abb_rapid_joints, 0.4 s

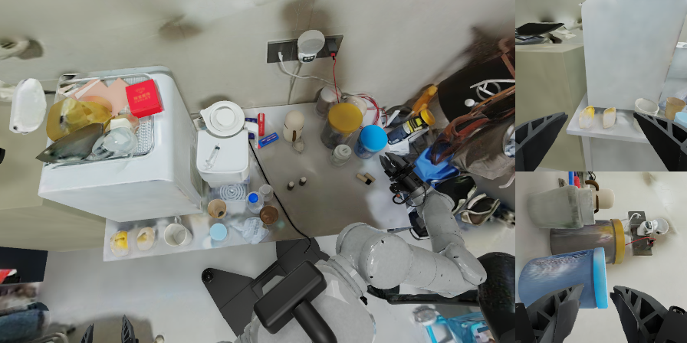R joints -150 -54 130 -65 -61 -47 -62, 153 -623 112, 100 -1 2, -2 -3 100, 36. L joints 125 -77 -163 -123 -27 29 -77, 252 407 258, 89 -37 -25, -38 -92 -1, 79. Camera 124 19 1033, 28 -21 -94, -61 -79 0
T_ROB_R: MoveAbsJ [-149.7,-54.0,129.7,-64.7,-61.0,-46.7,-61.9], vmax, fine, tool0;
T_ROB_R: g_MoveTo 36.2;
T_ROB_L: MoveAbsJ [124.7,-77.2,-163.2,-123.4,-26.9,28.8,-77.2], vmax, fine, tool0;
T_ROB_L: g_MoveTo 78.8;

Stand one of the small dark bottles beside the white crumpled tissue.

T_ROB_R: MoveAbsJ [-170.2,-56.4,130.3,-93.3,-23.5,-45.7,-31.1], vmax, fine, tool0;
